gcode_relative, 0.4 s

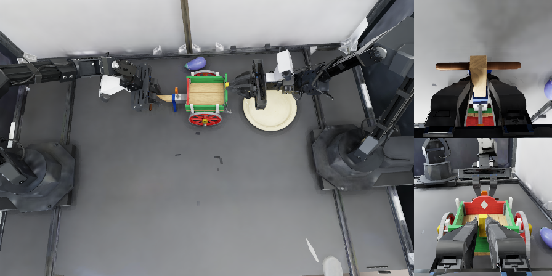R 212 -115 139, 5 100 0, 100 -5 -2, 9. L 225 99 54, -3 -46 -89, 100 -7 0, 15. Camera -162 -30 810, 31 -1 -95, -6 -100 -1

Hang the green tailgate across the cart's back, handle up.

T1 G91 G1 X0.8 Y-0.3 Z-2.7 A0.0 B0.1 C0.6 S0.0
T2 G91 G1 X0.0 Y0.0 Z0.0 A0.0 B0.0 C0.0 S0.0
